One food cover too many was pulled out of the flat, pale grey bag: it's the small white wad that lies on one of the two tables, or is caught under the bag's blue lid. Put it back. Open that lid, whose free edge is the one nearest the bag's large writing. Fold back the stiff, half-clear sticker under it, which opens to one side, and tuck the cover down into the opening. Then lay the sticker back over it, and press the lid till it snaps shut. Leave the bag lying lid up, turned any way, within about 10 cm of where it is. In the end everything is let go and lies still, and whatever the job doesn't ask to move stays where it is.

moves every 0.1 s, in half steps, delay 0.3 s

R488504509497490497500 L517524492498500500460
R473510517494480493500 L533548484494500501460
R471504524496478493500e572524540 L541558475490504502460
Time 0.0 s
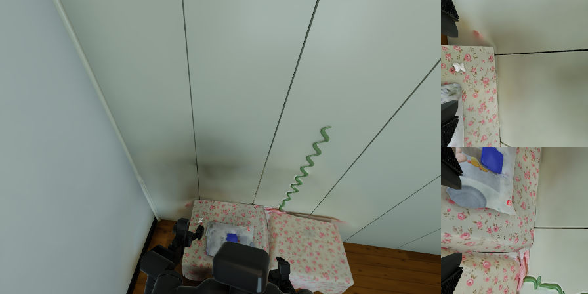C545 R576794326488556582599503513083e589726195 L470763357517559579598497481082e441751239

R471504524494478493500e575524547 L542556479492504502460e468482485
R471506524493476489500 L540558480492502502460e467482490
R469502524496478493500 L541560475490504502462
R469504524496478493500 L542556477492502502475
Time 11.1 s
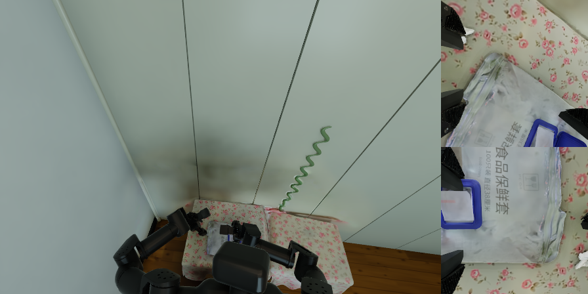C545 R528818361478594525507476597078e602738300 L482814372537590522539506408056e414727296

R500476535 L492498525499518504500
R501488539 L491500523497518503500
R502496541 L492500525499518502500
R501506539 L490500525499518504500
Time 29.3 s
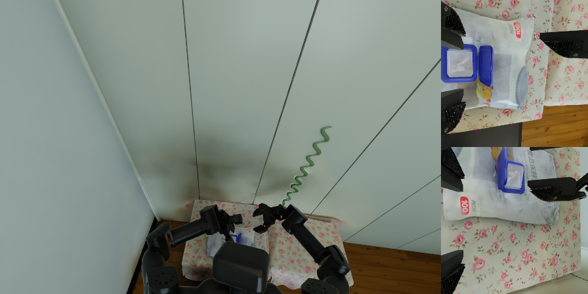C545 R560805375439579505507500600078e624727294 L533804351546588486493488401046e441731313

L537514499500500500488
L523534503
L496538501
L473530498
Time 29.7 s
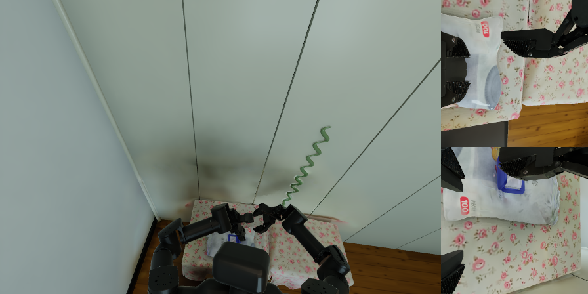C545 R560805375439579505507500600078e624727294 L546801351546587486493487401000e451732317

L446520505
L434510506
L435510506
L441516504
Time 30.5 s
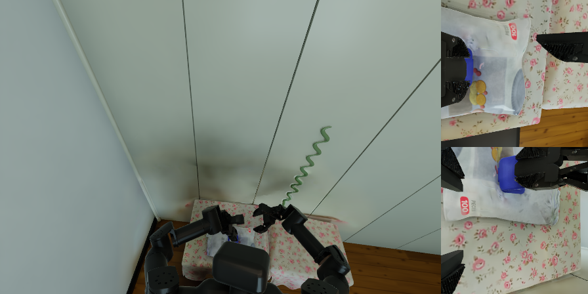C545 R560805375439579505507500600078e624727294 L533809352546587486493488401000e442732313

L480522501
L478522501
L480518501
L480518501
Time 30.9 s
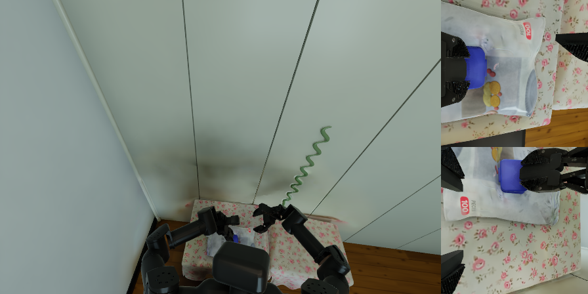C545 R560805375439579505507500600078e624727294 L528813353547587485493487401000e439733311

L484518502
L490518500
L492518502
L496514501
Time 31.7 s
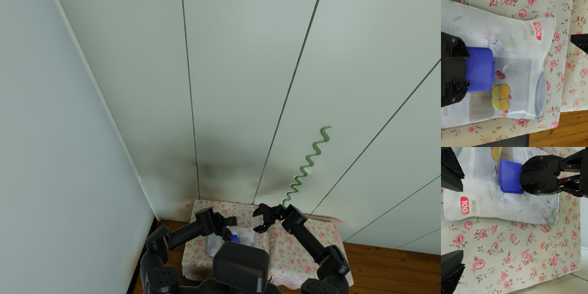C545 R560805375439579505507500600078e624727294 L526817353547587485492488401000e438733310

L491512498
L491512498
L491512498
L491512498
L485476499501500506540
L478440501501498506540
L468414512503500503540
L459406518502500501540
L471444515502498500540
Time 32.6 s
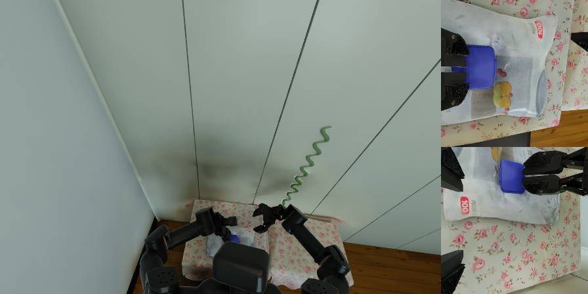C545 R560805375439579505507500600078e624727294 L524815352545588485493487401016e437732310

L490482511502498500534
L498502499500500500521
L498502499500500500510
hold
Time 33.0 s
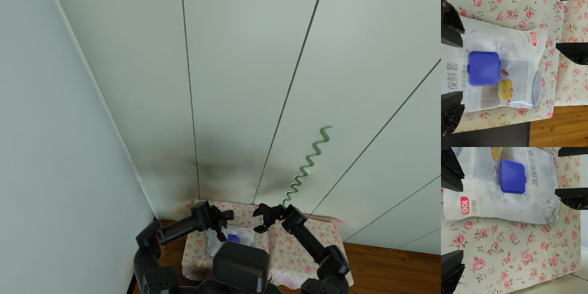C545 R560805375439579505507500600078e624727294 L519801355545588486493488401067e430727312

hold
hold
hold
hold
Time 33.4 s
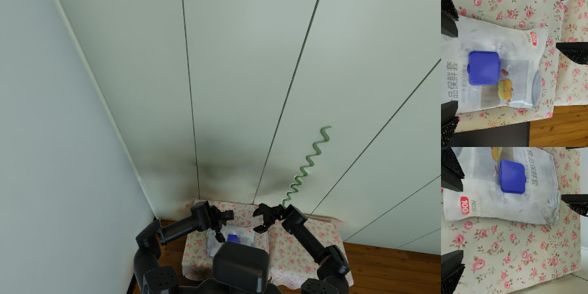C545 R560805375439579505507500600078e624727294 L519801355545588486493488401083e430727312

hold
hold
hold
hold
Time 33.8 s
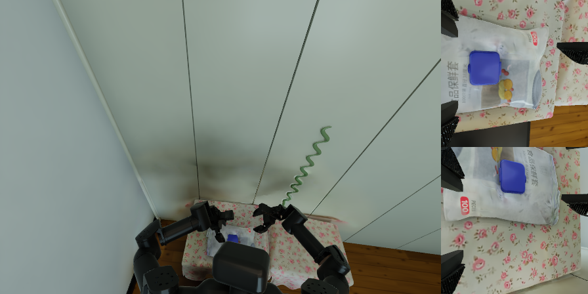C545 R560805375439579505507500600078e624727294 L518801355545588486493488401083e430727312

hold
hold
hold
hold
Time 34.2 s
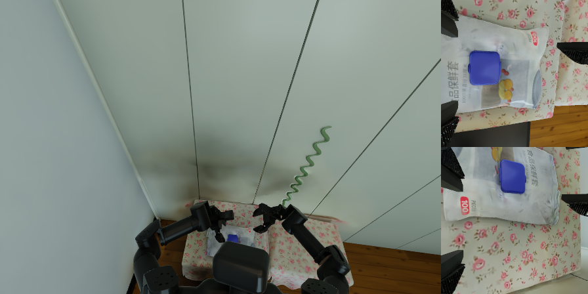C545 R560805375439579505507500600078e624727294 L518801355545588486493488401083e430727312

hold
hold
hold
hold
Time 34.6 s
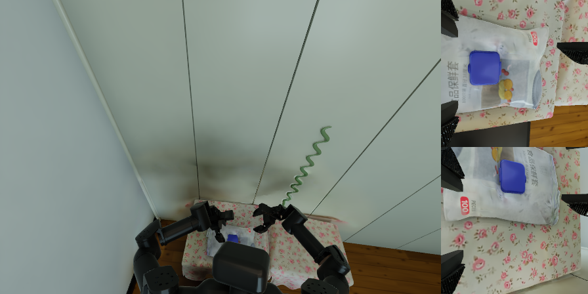C545 R560805375439579505507500600078e624727294 L518801355545588486493488401083e430727312

done
